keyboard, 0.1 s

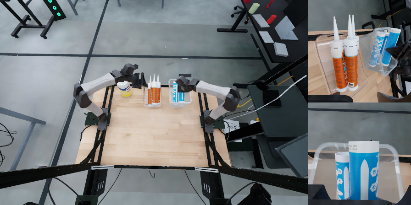R 256 907 527, 2 79 61, 100 -4 2, 43. L -72 822 502, 70 68 21, 71 -66 -23, 74. Camera 1052, 1 91 41, 100 -2 0

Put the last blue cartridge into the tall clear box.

R> d2 f6 s1 k1 l1 z15
